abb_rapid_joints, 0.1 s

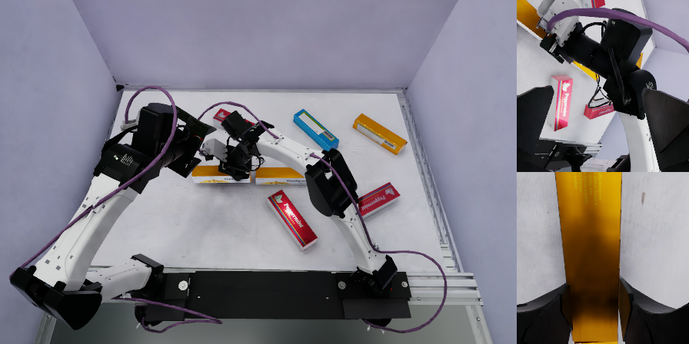R joints 44 137 117 -48 -21 -42, 354 86 51, 1 50 -87, 100 0 1, 39. L joints -26 65 76 -51 -7 -78, 286 149 318, 74 -20 -64, 50 -48 72, 91. Camera -160 6 960, 49 1 -87, 0 -100 -1
T_ROB_R: MoveAbsJ [43.6,137.1,117.1,-48.2,-21.0,-41.9], vmax, fine, tool0;
T_ROB_R: g_MoveTo 39.1;
T_ROB_L: MoveAbsJ [-26.0,64.6,75.8,-50.6,-6.9,-78.5], vmax, fine, tool0;
T_ROB_L: g_MoveTo 90.6;

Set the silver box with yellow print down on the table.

T_ROB_R: MoveAbsJ [43.4,136.9,116.4,-47.8,-21.4,-42.0], vmax, fine, tool0;
T_ROB_R: g_MoveTo 32.0;
T_ROB_L: g_MoveTo 91.1;
